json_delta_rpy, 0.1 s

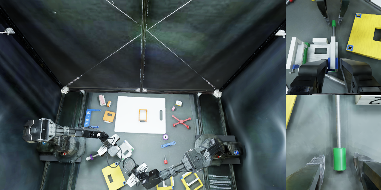R -130 51 19, 37 41 -83, 72 -69 -1, 30. L -33 152 64, -37 -44 -81, -72 69 -5, 20. Camera -177 10 1254, 42 -2 -91, 2 -100 3

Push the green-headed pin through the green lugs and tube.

{"right": {"position": {"x": 0.5, "y": -0.2, "z": -1.2}, "rotation": {"roll": -0.3, "pitch": 0.2, "yaw": -0.3}, "grip": 0.39}, "left": {"grip": 0.00}}
